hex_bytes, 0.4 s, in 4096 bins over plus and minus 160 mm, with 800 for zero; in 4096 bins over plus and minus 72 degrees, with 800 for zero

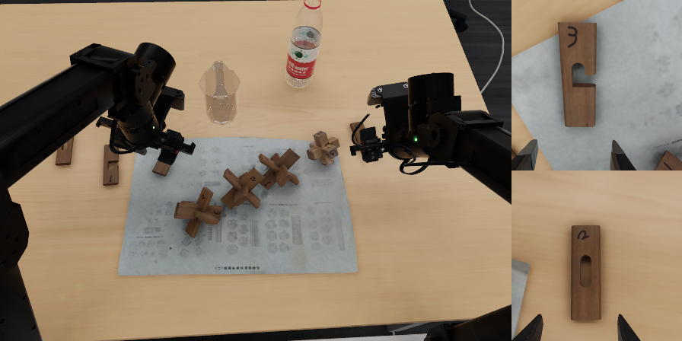R 257 641 402, -12 86 50, 98 1 22, 45. L -167 643 367, 3 100 9, 94 1 -33, 45. Camera 704, 3 88 47, 100 -3 0

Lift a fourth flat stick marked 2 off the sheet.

8008008008008008007887FE7F58118008008007B1
